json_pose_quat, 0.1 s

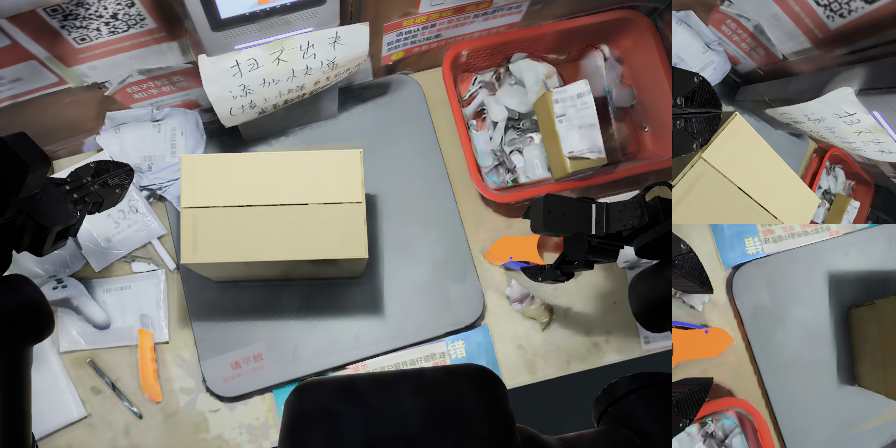R 251 -296 152, 9 36 -93, 97 -26 0, 74. L 412 253 343, 41 -58 -71, -82 -58 0, 0. Camera 152 25 1181, 18 -3 -98, -18 -98 0
{"right": {"position": [0.251, -0.296, 0.152], "rotation": [0.115, -0.780, -0.596, -0.148], "gripper": 0.074}, "left": {"position": [0.412, 0.253, 0.343], "rotation": [0.175, 0.820, -0.425, 0.339], "gripper": 0.000}}

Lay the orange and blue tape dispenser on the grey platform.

{"right": {"position": [0.244, -0.331, 0.111], "rotation": [0.086, -0.795, -0.591, -0.110], "gripper": 0.086}, "left": {"position": [0.411, 0.252, 0.343], "rotation": [0.177, 0.820, -0.426, 0.340]}}
